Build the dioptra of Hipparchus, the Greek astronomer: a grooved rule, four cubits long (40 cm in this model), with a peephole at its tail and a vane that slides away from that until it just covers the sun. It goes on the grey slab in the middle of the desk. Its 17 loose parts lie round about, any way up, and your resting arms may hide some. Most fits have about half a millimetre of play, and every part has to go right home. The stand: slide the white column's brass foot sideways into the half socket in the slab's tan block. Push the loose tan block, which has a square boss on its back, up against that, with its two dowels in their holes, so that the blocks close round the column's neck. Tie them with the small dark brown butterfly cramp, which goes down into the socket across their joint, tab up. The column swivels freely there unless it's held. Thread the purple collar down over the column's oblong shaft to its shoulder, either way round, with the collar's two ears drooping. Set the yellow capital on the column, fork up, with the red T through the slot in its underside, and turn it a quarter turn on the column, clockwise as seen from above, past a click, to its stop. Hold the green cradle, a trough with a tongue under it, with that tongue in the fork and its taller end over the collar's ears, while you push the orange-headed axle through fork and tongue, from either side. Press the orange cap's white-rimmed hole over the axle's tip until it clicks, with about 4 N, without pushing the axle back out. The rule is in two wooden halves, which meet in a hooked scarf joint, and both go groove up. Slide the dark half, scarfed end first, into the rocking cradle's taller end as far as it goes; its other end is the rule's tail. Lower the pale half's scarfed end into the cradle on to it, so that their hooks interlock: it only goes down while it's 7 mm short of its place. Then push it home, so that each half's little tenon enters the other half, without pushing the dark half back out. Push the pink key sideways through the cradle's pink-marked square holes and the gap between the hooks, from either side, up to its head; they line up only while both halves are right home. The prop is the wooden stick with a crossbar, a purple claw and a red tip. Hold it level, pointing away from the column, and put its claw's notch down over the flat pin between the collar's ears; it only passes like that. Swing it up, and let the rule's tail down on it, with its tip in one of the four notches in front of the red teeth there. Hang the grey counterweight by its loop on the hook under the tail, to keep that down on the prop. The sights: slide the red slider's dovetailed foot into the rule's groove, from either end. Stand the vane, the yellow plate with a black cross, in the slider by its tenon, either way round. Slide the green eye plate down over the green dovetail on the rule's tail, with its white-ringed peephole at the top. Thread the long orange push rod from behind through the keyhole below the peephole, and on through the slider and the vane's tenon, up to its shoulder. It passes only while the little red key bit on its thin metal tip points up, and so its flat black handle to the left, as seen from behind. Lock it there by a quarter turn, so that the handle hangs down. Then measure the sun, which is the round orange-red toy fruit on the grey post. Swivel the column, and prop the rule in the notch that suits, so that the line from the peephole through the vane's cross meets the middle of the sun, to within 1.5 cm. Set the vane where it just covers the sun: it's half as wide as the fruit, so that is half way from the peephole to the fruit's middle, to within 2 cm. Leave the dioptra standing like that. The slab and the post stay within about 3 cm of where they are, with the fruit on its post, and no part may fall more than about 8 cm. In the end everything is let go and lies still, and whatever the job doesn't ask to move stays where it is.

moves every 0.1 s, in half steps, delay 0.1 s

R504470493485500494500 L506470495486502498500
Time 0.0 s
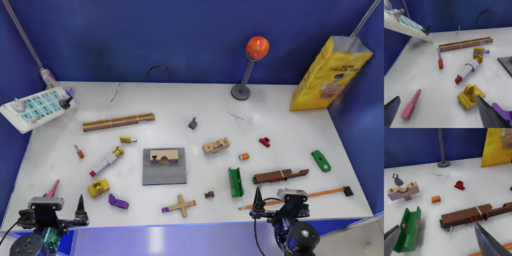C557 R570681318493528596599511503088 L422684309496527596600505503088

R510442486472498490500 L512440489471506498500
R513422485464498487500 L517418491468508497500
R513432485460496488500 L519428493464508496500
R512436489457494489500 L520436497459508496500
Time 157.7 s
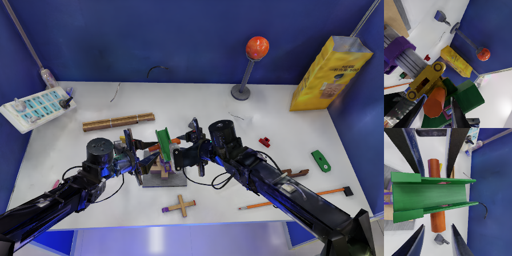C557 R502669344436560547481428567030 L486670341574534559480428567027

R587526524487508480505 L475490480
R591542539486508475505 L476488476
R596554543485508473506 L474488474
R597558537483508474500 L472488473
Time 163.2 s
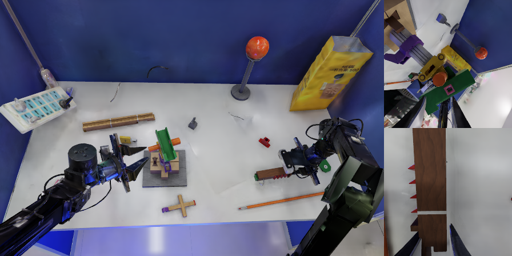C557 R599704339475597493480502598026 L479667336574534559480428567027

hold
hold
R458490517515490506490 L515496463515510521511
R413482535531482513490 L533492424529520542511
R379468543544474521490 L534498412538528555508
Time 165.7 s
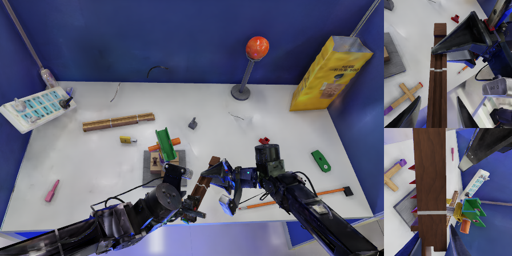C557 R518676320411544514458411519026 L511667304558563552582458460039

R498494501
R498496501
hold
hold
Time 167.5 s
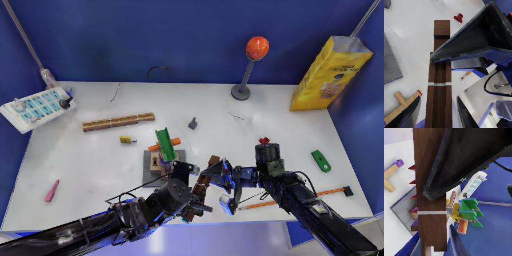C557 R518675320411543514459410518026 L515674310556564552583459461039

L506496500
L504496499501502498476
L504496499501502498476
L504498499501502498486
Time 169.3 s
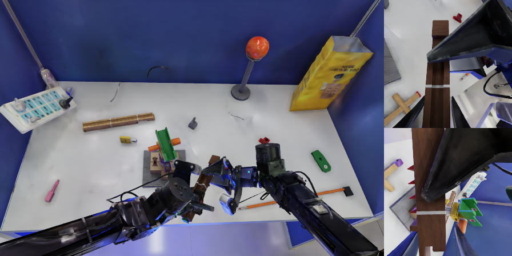C557 R518675320411543514460410518037 L516674310557564552582459461026

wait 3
R518492497
R537484494
R553476491488508499500 L498516491496476505490
R555474489478516498500 L499530481493452510490
R540480491463528499500 L490538472497438516490
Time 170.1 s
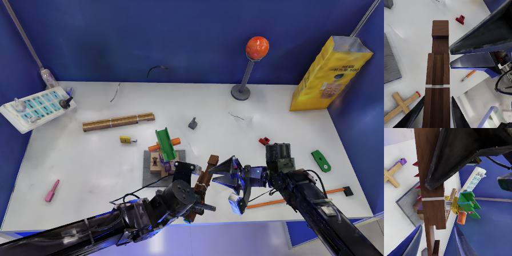C557 R526671320412544516460412526037 L518675308549566557587460472026

R524486495451538502500 L475536472505432518490
R518490503445548503500 L457536475514434525490
R519496506443552504500 L444540477518438532490
R522494509446556507500 L430536482523444542490
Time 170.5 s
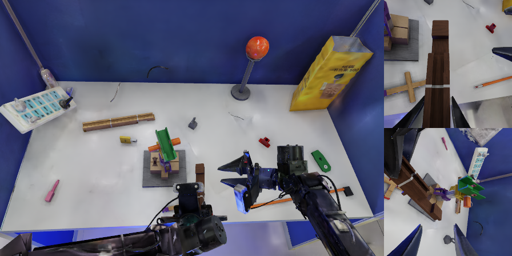C557 R529667319416549524473424560037 L515682302515567573596473505026

R522492509449556512500 L424528482528450548490
R522488511450556514500 L433502488540462547490
R522488511451556517500 L443480494548476548490
R524488511454558520500 L460466515538488532490
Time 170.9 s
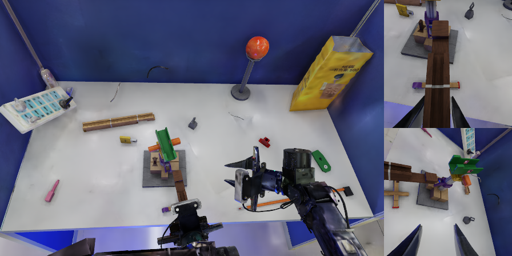C557 R532665319422551536503446584037 L506686299480551584596495527026

R524486511456558522500 L468464532522496519490
R524484511459558527500 L481472530512500510490
R524482511460558530500 L489480516508502509490
R526480510461558532500 L493488504505504510490
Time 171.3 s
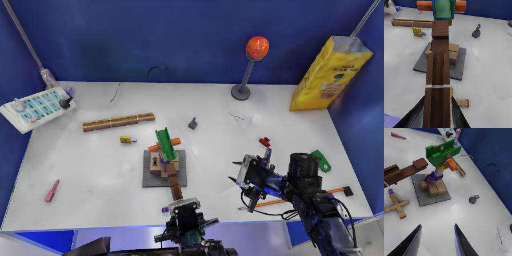C557 R536661320428550548540473588037 L503683303475544586596496529026

R526480510465558533500 L491490503505504510490
R498486522470526524500 L491490503505504510490
R469492535474494517500 L491488503505502510490
R440502541485460508500 L493490502504502507490
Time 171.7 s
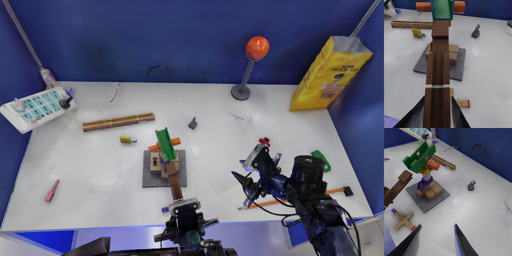C557 R535659324429550550557500582037 L502683303475542587596499528026

R422508537496440505500 L496494501
R415522540506432508500
R415530540509430513500
R415542540512432522500
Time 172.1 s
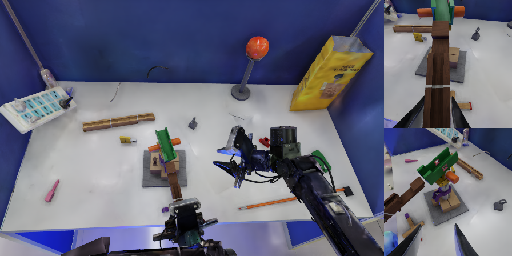C557 R520663332413547516521506597037 L502682303475541588596500528026

R416550536512436529500
R449530518509460519500
R480504503507482511500
R498486499507496504500
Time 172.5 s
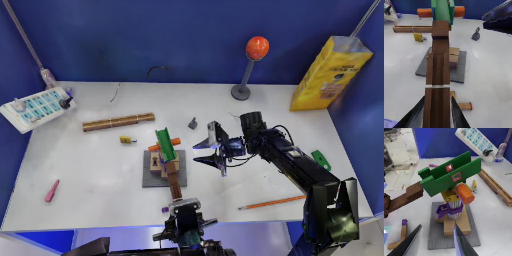C557 R510670336407536493494503600037 L502682303475541588596500528026

R500494500
R500496500
R500496500
R500496500
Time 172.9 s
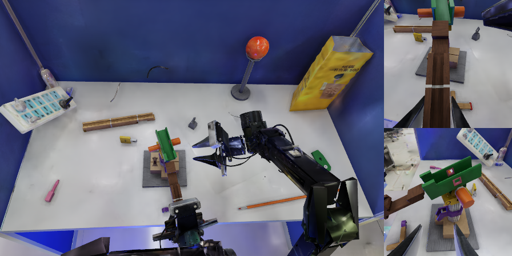C557 R510670336407535493493502600037 L502682303475541588596500528026

hold
hold
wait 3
L508494500497494497490
L516490501493488496490
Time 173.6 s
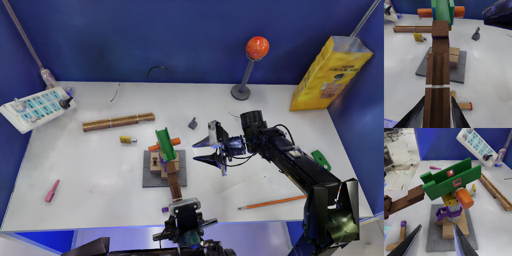C557 R510670336407535493493501600037 L503681303474541588596500528026

L510498501493490496490
L499510498492494500490
L497512497494496500490
L499510498494496498490
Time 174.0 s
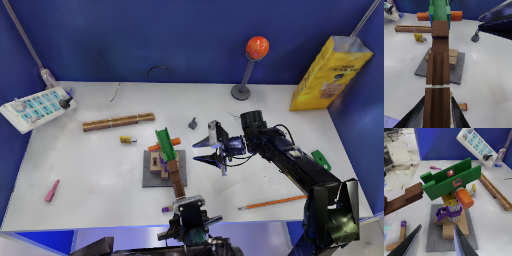C557 R510670336407535493493501600037 L504679303472542586595499531026

L499512498
L499512498
L501508498
L500504500
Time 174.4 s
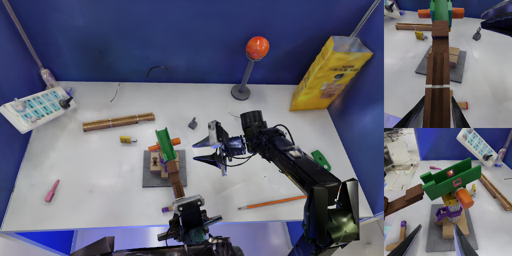C557 R510670336407535493493501600037 L504680303472544585595499532026

hold
hold
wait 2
L502498501498498499490
L506496502498496499490
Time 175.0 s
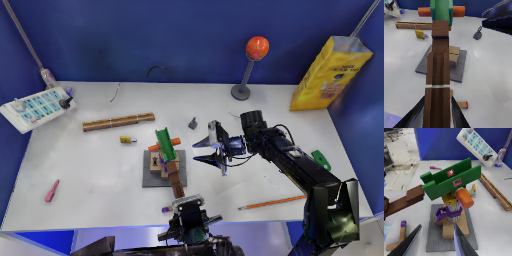C557 R510670336407535493493501600037 L504680303471545585594499533026

L502494507
L495496511
L494494513
L496492513
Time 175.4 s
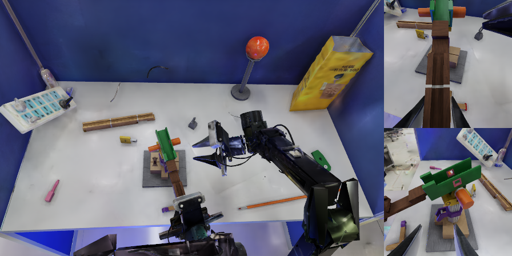C557 R510670336407535493493501600037 L504680305469545584594499535026

L497490510
L498492506
L499494502
L500494500
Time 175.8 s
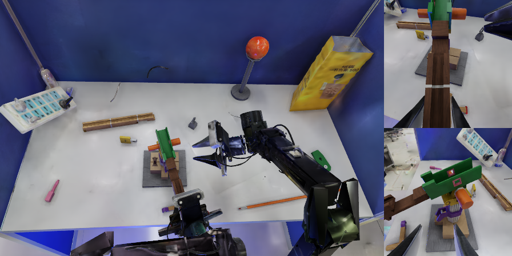C557 R510670336407535493493501600037 L504680306469546584594499535026

L500494500
L499494502
L499494502
L499496502
hold
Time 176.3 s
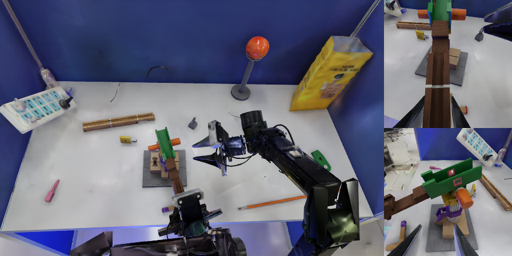C557 R510670336407535493493501600037 L504679306470546584594499535026

hold
L502502492
L506506485
L505508483
L505508489
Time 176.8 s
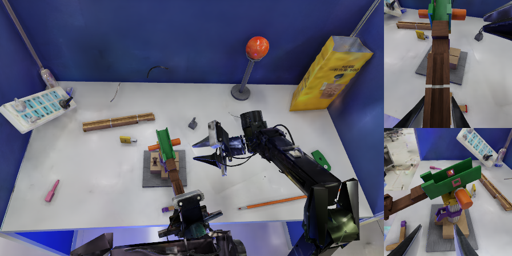C557 R510670336407535493493501600037 L504680304470545584594499534026

L502500494496500499490
L499492496492500498490
L499488496490500497490
L499488496488502497490
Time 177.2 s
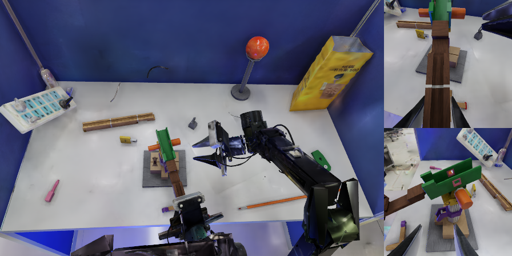C557 R510670336407535493493501600037 L505678303471547583594498534026

L499496496492502500490
L499502496
L499506496
L499506498
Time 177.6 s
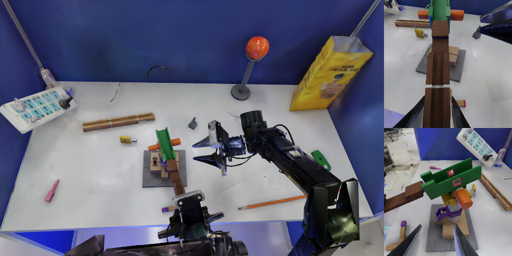C557 R510670336407535493493501600037 L505677303472549583595499533026

L499506498
L499506498
L501504498
hold
hold
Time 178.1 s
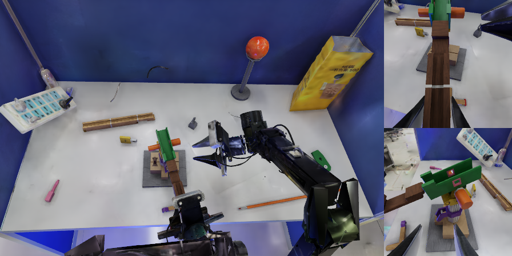C557 R510670336407535493493501600037 L504677303472550582594499533026

hold
L500506500501500502490
L498510499505500504490
L498508499
L499504502
hold
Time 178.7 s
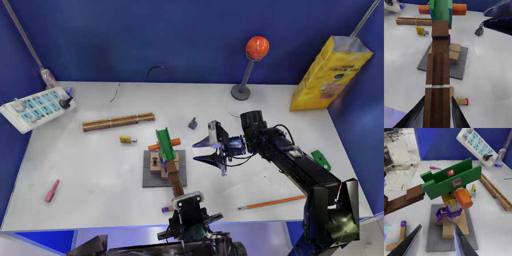C557 R510670336407535493493501600037 L504679302471550582594500533026

hold
L501498502
L501498502
hold
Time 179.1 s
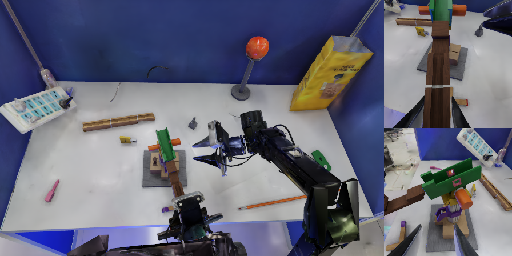C557 R510670336407535493493501600037 L504679303471549582594500533026

hold
hold
hold
hold
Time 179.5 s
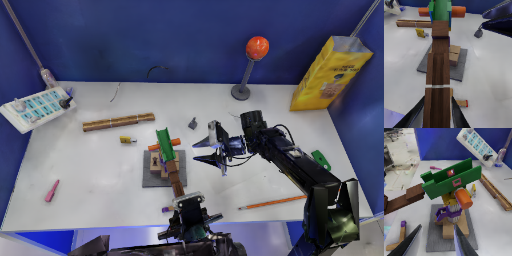C557 R510670336407535493493501600037 L504678303471548583594500533026

L500498500
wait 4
L502500501
L500502500
L499500504
L497498510
L495496515
L495494517
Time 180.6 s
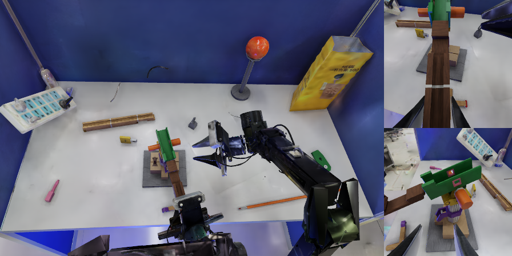C557 R510670336407535493493501600037 L504679304471548583594500533026

L497494512
L498496506
hold
hold
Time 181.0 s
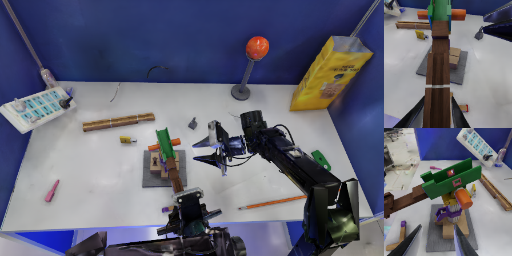C557 R510670336407535493493501600037 L504678305471548583594501533026

L498496499
L498496499
hold
hold
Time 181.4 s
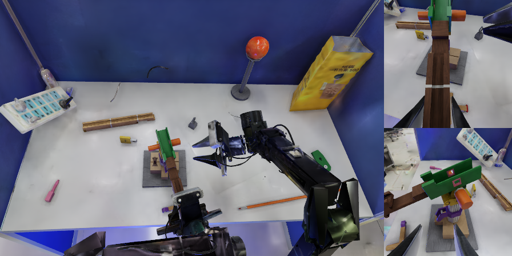C557 R510670336407535493493501600037 L503678305471548583594500533026

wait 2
L497498512
L493494523
L491492529
L491492529
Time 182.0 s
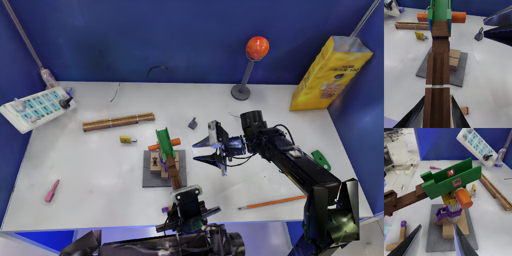C557 R510670336407535493493501600037 L502677308471548583594500533026

L491492529
L491492529
L491492529
L495494526
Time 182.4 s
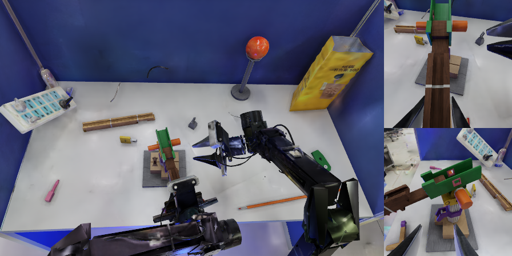C557 R510670336407535493493501600037 L500676313471548583594500533026

L495496526
L493496525
L492494527
L491494529
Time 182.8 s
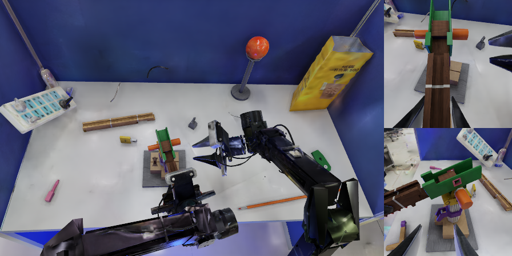C557 R510670336407535493493501600037 L499674318471547583595501533026

L496498520
L497498518
L497498518
L496498520
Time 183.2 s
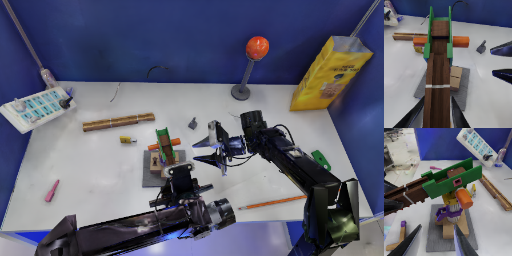C557 R510670336407535493493501600037 L498673322471547583595501533026

L499500512
L500500508
L499498510501500498490
L496496513
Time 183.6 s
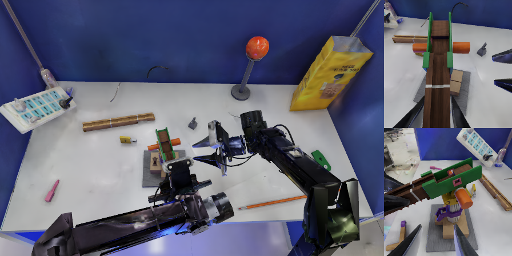C557 R510670336407535493493501600037 L497672324471547583595501533026

L495494515
L497496512
L498498508
L496498505
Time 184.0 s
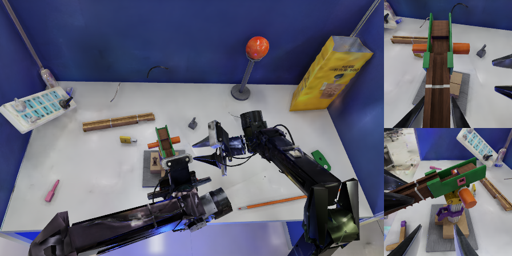C557 R510670336407535493493501600037 L497672325472547583595501532026

L496498505
L496498505
L496498505
L497498503
L497498503
